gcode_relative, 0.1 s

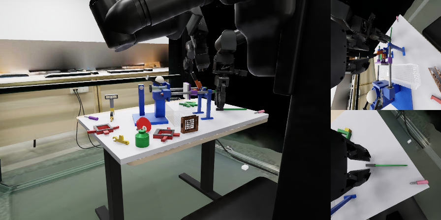R 353 -195 25, 2 2 -100, -85 53 -1, 29. L 327 10 230, 55 -49 -68, 54 82 -16, 30. Camera -407 690 313, 79 -55 -26, -57 -82 0

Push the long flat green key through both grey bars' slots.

T1 G91 G1 X-0.3 Y0.4 Z-3.3 A0.0 B0.0 C0.0 S29.9
T2 G91 G1 X0.0 Y0.0 Z0.0 A0.0 B0.0 C0.0 S30.0
